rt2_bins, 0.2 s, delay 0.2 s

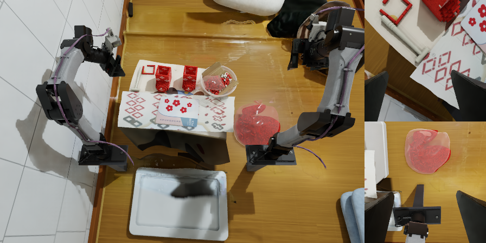R 271 -445 304, 47 1 -89, -1 -100 -2, 87. L 367 320 177, 31 -65 -70, -80 -57 18, 87. Camera -240 6 991, 38 2 -92, 0 -100 -2

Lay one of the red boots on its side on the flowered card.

0 128 128 128 128 128 128 0 140 114 116 120 120 103 0
